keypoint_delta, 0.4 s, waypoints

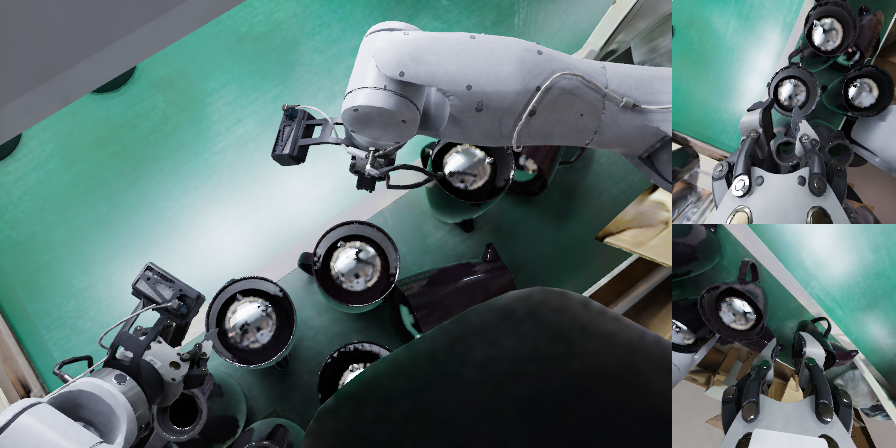R 46 777 307, -4 100 0, 23 1 97, 22. L -166 744 88, 33 77 55, 86 -1 -50, 21. Camera 1045, 0 96 29, 100 0 0

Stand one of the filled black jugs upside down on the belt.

R470521475547499499535498491 L552515509512509468521509481
